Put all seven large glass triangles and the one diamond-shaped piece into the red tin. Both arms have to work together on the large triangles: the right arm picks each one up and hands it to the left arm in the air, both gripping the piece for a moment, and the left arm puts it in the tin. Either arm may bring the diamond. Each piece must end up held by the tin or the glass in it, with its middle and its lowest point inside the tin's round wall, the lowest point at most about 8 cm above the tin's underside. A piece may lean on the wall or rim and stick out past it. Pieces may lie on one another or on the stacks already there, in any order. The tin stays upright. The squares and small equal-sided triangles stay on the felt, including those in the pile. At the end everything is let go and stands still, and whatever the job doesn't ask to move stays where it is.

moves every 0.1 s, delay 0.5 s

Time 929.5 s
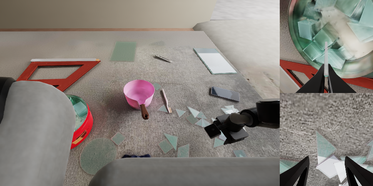C545 R583638321499600499473501596054e610522267 L399604334519590539445543428004e408505253

R503505505 L492502499499498500500
R503504506 L494501499499498500500
R502501506 L497501499
R503499505 L498501499
R503499505
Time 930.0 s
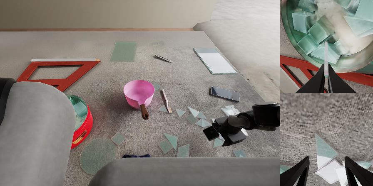C545 R583642321499600498473501596054e610524269 L394605333516590540448542425004e408505254

R503499505
R503499505
R503498505
R503498505
R502498504
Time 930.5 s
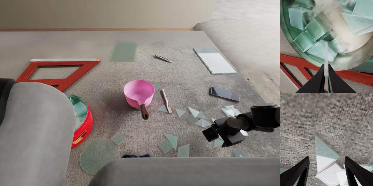C545 R583643321499600498473501596054e610526269 L391605333515591540450542424004e407506254

R502499504
R502499504
R502498504
R502498504
R502498504
R502498504
R502499504
R502499503
R501499501
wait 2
R501502500 L500508500
R501504500 L500517500
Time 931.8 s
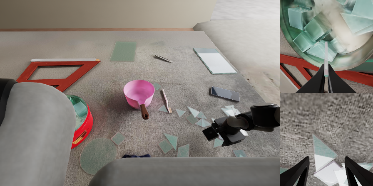C545 R583643322500600499473501596054e610526270 L391605333515591540450541424004e407507254

R501506499 L501529500
R500507499 L500535501
R500506500 L500532501
R500504501 L500532501
R500503501 L499533503
R500502501 L500524502
L502518501
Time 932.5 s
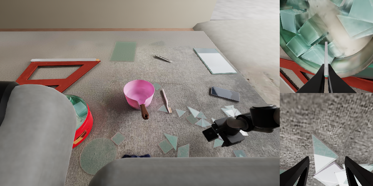C545 R584645321500600500473500596054e610527270 L391613332515591538450540423004e406511256

L499513503
R501500501500500500495 L497509504
R501500501500500500495 L501509501
R500499500500500500490 L499503500502500500524
R499499500500500500490 L496498499502499501524
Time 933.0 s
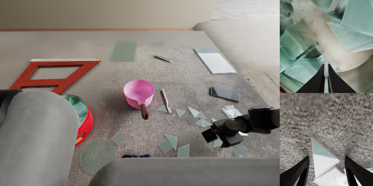C545 R584647321500600500473501596054e609528271 L392629332516591538450540423004e403523258

R499499500500500500490 L493494495501499501517
R499499500500500500490 L491491491
R499496500500500500490 L493481491
R498492500500500500495 L496472492
R495481499499500502495 L499456498
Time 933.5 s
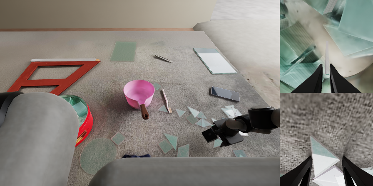C545 R584647322501600500473500596043e609528271 L392632333516591539450541424018e403526258

R491470499499501504495 L500446501502501500500
R484459500498502509505 L512449502501505500500
R476453501497502513500 L523457502501507500500
R475456504498502512500 L533472502500508498500
R478462505498502510500 L533482501500508498500
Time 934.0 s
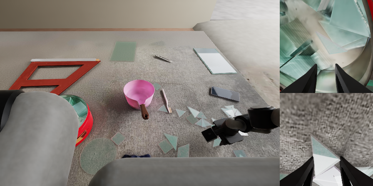C545 R583645322500600500473500596038e610527270 L389626328515591538451541423027e404519257

R476468501497501511500 L532486501500508498500
R484479500498500507500 L521490500500506499500
R481482502499501507500 L521490500500506499500
R473482501498501510500 L528488501501508499500
R466478503498501511500 L536485502501510498500
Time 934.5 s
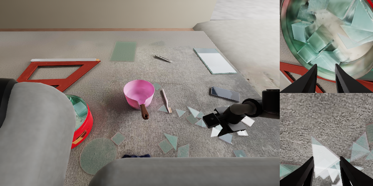C545 R574627324484599498477498597038e610518264 L400606330521590538444543429027e408505253

R477484502498500507500 L521490501500506499500
R475487502498500507500 L519489502501506500500
R468488503497501509500 L527488503501507499500
R461485505498501511500 L536485504501509498500
R471489502499500508500 L523488503501506499500
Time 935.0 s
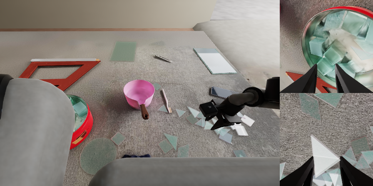C545 R563617325469595496480498598038e610515263 L414602330529589535437545437027e409502252

R473490502499500507500 L525489503501507498500
R468488503498501509500 L530488502500508498500
R459485505498501511500 L537485504501509497500
R471490502498501508500 L525489503501506498500
R472490502498500508500 L525490503501506498500
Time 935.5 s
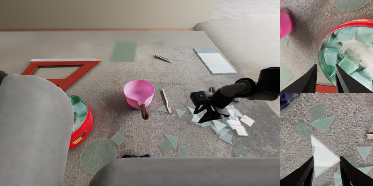C545 R550610328457590495483498598038e610516266 L427597331534588531430546445027e409501251

R468487503498501509500 L530488502500508498500
R461485505498501511500e499515512 L538485503501510497500
R472490502498501508500e500513508 L526489503501507498500
R472492499498501508500 L526490502501506498500
R468490500497501509500 L530488502500508498500
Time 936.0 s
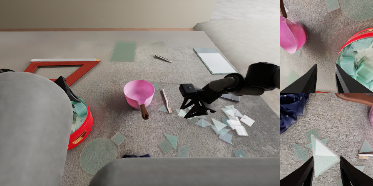C545 R535605331444583493485498599038e609519271 L440593332540588527425548455027e408502252

R461484503498500511500 L538485503501510497500
R472488503499500508500 L527489502501506497500
R475491502498501507500 L527489501500506497500
R472490504497502508500 L531487502500508498500
R466486506498502510500 L539484504501510497500
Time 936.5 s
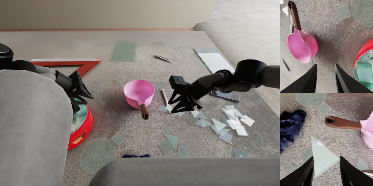C545 R522600333434575493488498599038e608524275 L453588333546586521422550464027e407505253

R478491503499501506500 L527490501501507497500
R488496501499500504500 L527490501501507497500
R491496502499501503500 L531488501501508498500
R489495502499501504500 L536485502501509497500
R490495501499500503500 L525489502501506497500
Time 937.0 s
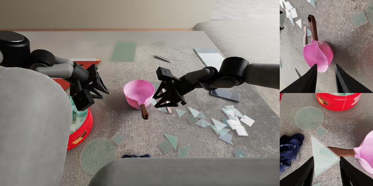C545 R507594336423564493490499600038e605529281 L467583334551585515419553475027e405513258

R495497501 L520494502501505498500
L518498502500504499500
L520498501500504498500e505508512
L516498500500503498500e504503510
L512497503
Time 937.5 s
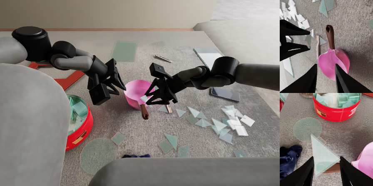C545 R500592336419559493491499600038e604532284 L482579335556583508419556486027e404524264

L509496503501501500500
L507501502
L506502502
L506504502500500500500
L506505501
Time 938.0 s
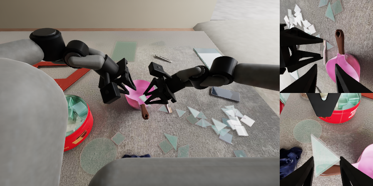C545 R500591337419558493491500600038e603533285 L490579335558581504419558491027e405530270

L504504501
L502502500
hold
hold
hold
